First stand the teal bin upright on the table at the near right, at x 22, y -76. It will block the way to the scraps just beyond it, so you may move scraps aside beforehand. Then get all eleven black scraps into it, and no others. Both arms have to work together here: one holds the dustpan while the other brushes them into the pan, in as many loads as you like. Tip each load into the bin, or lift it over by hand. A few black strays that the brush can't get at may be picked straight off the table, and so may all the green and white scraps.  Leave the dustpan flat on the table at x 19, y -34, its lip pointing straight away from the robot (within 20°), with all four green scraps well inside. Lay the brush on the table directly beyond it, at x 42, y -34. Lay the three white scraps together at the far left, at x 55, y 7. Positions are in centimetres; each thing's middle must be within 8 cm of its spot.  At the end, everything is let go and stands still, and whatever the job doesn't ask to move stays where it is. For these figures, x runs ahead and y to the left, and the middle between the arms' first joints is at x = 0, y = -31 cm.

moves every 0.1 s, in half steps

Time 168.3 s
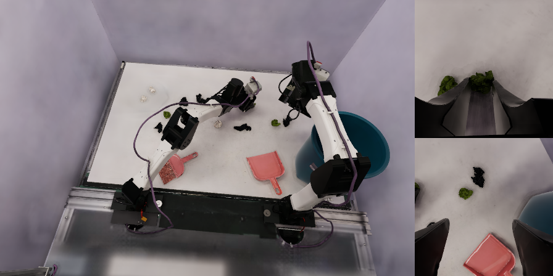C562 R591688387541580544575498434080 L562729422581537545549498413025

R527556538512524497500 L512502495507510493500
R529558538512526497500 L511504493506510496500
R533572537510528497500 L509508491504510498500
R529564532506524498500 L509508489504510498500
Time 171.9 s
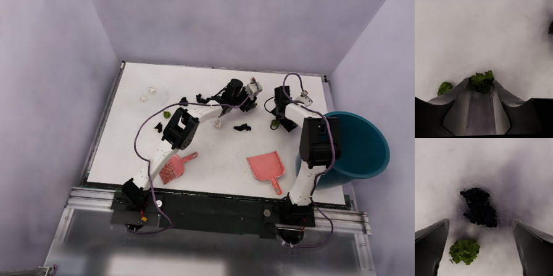C562 R600737400552579531550500413080 L563729422584534542546499411025

R506504502 L500506496
R506502502 L498506496
R508502501 L500504496
R508502501 L498504496
R508502501 L498504498
R506502502 L500504498
R506502502
R504502500
R504502502
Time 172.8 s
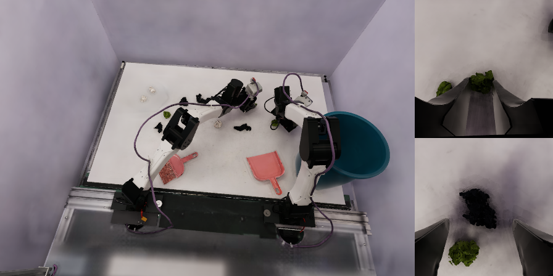C562 R600737400553579530550500413080 L563729422584534542545499411025

R504502502
R504502502
R504502502
R504502500
R504500500
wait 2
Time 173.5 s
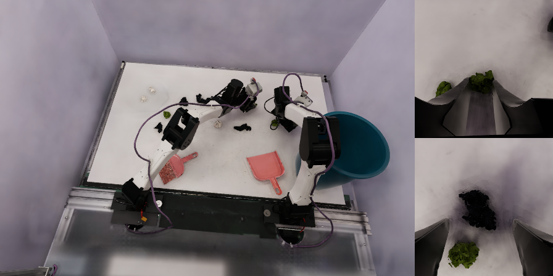C562 R601737400554578530549500413080 L563729422584534542545499411025

hold
R504500502
R504500504
R507500507
R507500509
R505498512
R505494514
